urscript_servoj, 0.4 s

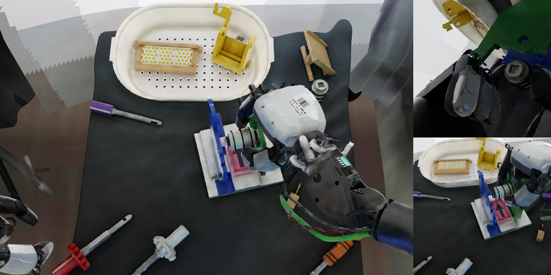R joints -31 -63 50 45 38 -94, 439 -9 112, 0 66 -75, -92 -29 -26, 32, tips 14 102 80, 16 45 85, 20 76 14, 36 76 4, 53 77 -6. L joints 108 -19 16 -53 -73 16, 254 305 112, 53 -72 -45, 73 65 -19, 39, tips 43 -102 62, 39 -38 65, 22 -65 6, 36 -66 -10, 51 -64 -22. Camera 148 15 843, 36 5 -93, 8 -100 -2
servoj([-0.5400, -1.0946, 0.8671, 0.7848, 0.6573, -1.6409]) # right
rq_move(168) # right
set_thumb([0.014, 0.102, 0.080]) # right
set_index([0.016, 0.045, 0.085]) # right
set_middle([0.020, 0.076, 0.014]) # right
set_ring([0.036, 0.076, 0.004]) # right
set_little([0.053, 0.077, -0.006]) # right
servoj([1.8857, -0.3345, 0.2872, -0.9199, -1.2732, 0.2780]) # left
rq_move(151) # left
set_thumb([0.043, -0.102, 0.062]) # left
set_index([0.039, -0.038, 0.065]) # left
set_middle([0.022, -0.065, 0.006]) # left
set_ring([0.036, -0.066, -0.010]) # left
set_little([0.051, -0.064, -0.022]) # left

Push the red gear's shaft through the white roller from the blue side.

rq_move(255) # right
servoj([1.8829, -0.3638, 0.2310, -0.9774, -1.2169, 0.2827]) # left
rq_move(154) # left
set_index([0.039, -0.039, 0.065]) # left
